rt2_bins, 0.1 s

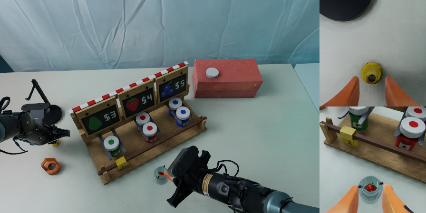R 233 -89 118, 51 60 -62, 76 -65 1, 29. L 391 298 42, 33 1 -94, 2 -100 0, 30. Camera -13 -46 746, 59 -3 -80, -5 -100 0

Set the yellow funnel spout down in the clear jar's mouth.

0 128 128 128 128 128 128 180 129 128 126 128 128 128 179
